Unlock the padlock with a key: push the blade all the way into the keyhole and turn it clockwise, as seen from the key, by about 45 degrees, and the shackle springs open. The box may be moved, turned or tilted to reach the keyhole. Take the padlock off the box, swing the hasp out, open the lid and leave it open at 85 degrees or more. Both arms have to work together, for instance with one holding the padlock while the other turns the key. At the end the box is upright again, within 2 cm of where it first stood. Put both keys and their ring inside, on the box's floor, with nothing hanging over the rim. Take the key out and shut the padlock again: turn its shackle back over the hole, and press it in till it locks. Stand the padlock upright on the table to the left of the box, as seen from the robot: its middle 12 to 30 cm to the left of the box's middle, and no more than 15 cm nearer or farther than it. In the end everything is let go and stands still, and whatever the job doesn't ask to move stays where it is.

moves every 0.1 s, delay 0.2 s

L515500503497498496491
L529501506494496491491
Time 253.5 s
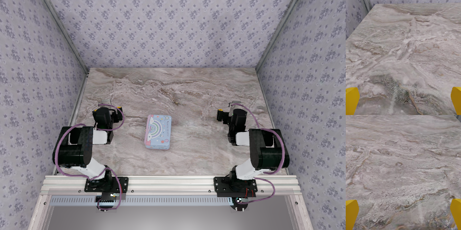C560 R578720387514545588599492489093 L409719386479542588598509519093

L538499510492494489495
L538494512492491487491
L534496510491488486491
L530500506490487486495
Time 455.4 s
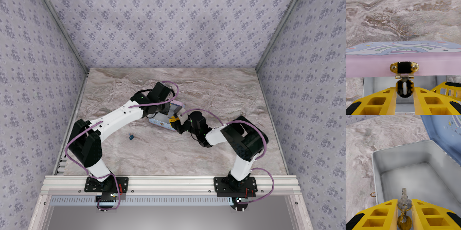C560 R494717372425534557562505578013 L487695379524579557592501461017

R506516498497501498490
R506516498496501497490
R506516498496500497490
R506516498495500497490
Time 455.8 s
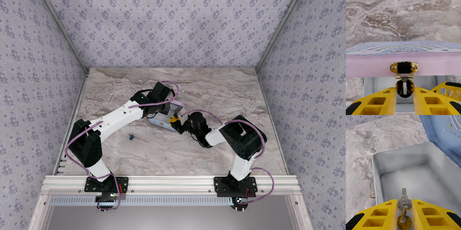C560 R494716372425532558562504578013 L487695379524579557592501461017

R506516498495501497490
R506516498495501497490
R506515498495501496490
R506515498495501496490
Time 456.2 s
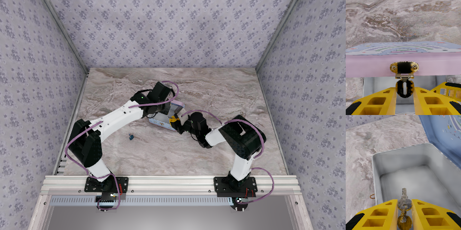C560 R494716372425531558562504578013 L487695379524578557592501461017

R505515497495501496490
R505515497495501496490
R504514498495501497490
R504513498496501497490
R504513498496501497490
R504513497495501497490
R504513498495501496490
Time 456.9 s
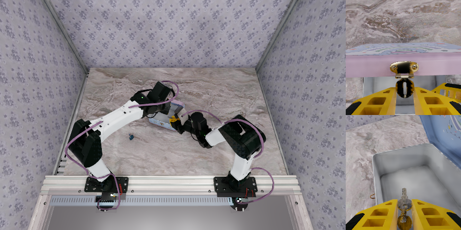C560 R494716372424531558561504579013 L487695379524578557592500461017

R504513497495501496490
R504513497495501496490
R504513498495501496490
R504513498495501496490
R504513497495501496490
R504515498495501496490 L500502500
R504516497495501496490 L500503502
R504516498495501496490 L501506504
R504516498495501496490 L502508506
R504516497495501496490 L505506512
R504516497495501496490 L507503517
R504516496495501496490 L508502520
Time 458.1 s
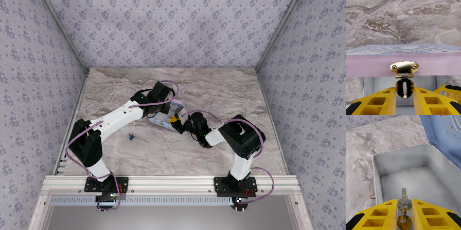C560 R495716372424530558562504579013 L487694381525577559592500461017

R503516495494500496490 L507503519496501502500
R503516495494500496490 L506506516494501502500
R503516495494500496490 L505508514493501503500
R503516495494500496490 L504510511493502503500
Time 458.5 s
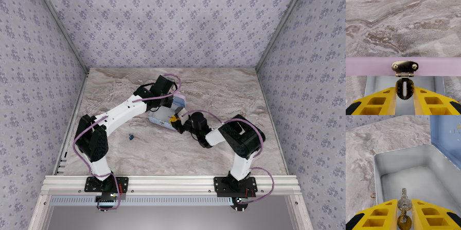C560 R495716372424530558562503579013 L491691390525575561593500462017

R503516495494500496490 L503511507493502503500
R503516495494500496490 L502512504492502503500
R503516495494500496490 L500512499492502503500
R503516495494500496490 L499513498493502503500
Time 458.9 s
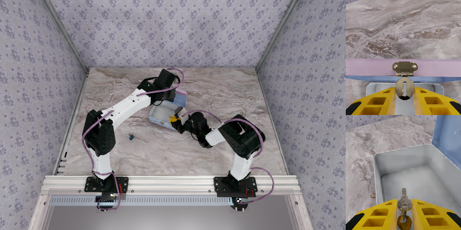C560 R495716372424530558562503579013 L493690396524575561593500463017

R503516495494500496490 L499513498493502503500
R503516495494500496490 L500513500493502503500
R503516495494500496490 L500513501493502503500
R503516495494500496490 L500513501493502502500
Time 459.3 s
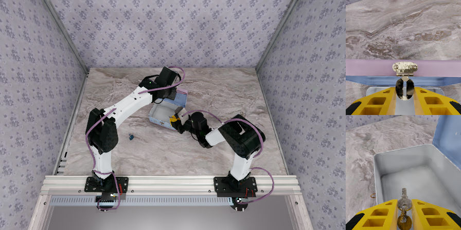C560 R495716372424530558562503579013 L494690398524576561593501463017

R503516495494500496490 L499513497493502502500
R503516495494500496490 L498513495493502502500
R503516495494500496490 L497512493493502502500
R503516495494500496490 L497512493493502502500
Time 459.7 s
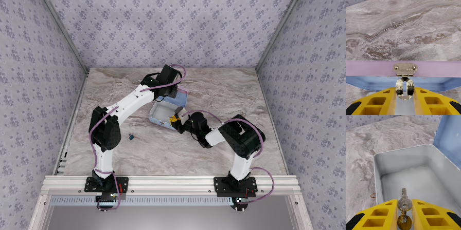C560 R495716372424530558562503579013 L495690400524576560593500463017

R503516495494500497490 L497512493493502502500
R503516495494500497490 L497513493494502502500
R503516495494500496490 L497512493494502503500
R503516495494500496490 L497512493495501503500
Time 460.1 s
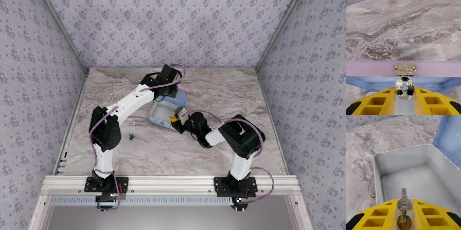C560 R495716372424530558562503579013 L495690400525577559593500462017

R503516495494501496490 L497512493495501503500
R503516495494501496490 L497512493495501503500
R503516495494501496490 L498511494496501503500
R503516495494500496490 L498510495496500502500
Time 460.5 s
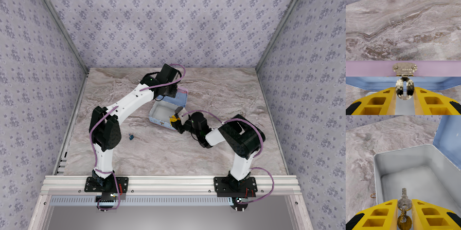C560 R495716372424530558562503579013 L495691400525577559592500461017

R503516495494501496490 L497510495496500502500
R503516495494500496490 L498510495497500502500
R503516495494501496490 L497510495497500502500
R503516495494500496490 L497509496497500502500
R503516495494501496490 L497509496497500502500
R503516495494501496490 L498509496497500502500
R503516495494501496490 L498509496497500502500
R503516495494501496490 L498509496497500502500
R503516495494500496490 L498508497497500502500
R503516495494500496490
R503516495494500496490 L509476511509500493500
R503516495494500496490 L512464515513500490500
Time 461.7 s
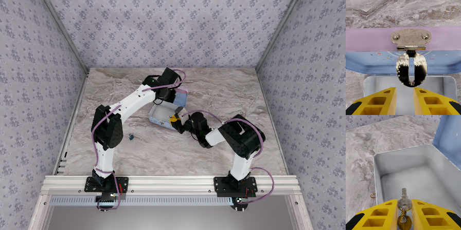C560 R495716372424530558562503579013 L491702395516587546592504461017

R500500500500500500490 L500500500500500500500
L500500500
hold
R500502499 L501498502
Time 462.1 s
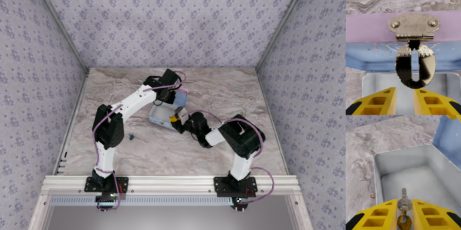C560 R495716372424530558562503579013 L491703394515588546592504461017

R500502499 L503497504
R500502499 L503496504502500498500
L503496505503500498500
R500502499 L497488493499497498525
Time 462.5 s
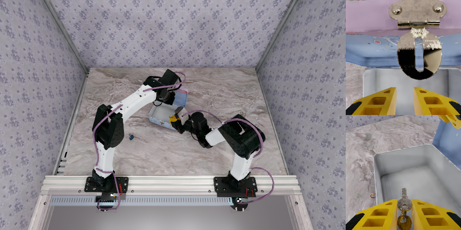C560 R495716372424530558562503579013 L490703394515588545592505461017

L491480482496494498525
L486475475494492498514
L478474468493490498500
L472474464493489497500
